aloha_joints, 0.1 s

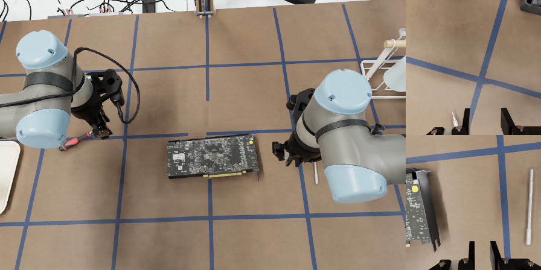R joints 93 -86 125 -130 -88 8, 430 -210 89, 0 4 -100, -9 -99 -4, 19. L joints -86 -106 -111 -53 89 77, 545 264 91, 1 -5 -100, -96 -29 0, 35. Camera 180 -19 810, 42 3 -91, -2 -100 -5
[-1.505, -1.853, -1.931, -0.919, 1.545, 1.346, 0.40, 1.616, -1.493, 2.183, -2.263, -1.531, 0.134, 0.22]

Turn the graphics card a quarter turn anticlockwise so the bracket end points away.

[-1.695, -1.919, -1.844, -0.936, 1.502, 1.383, 0.00, 1.773, -1.478, 2.168, -2.289, -1.491, 0.299, 0.00]
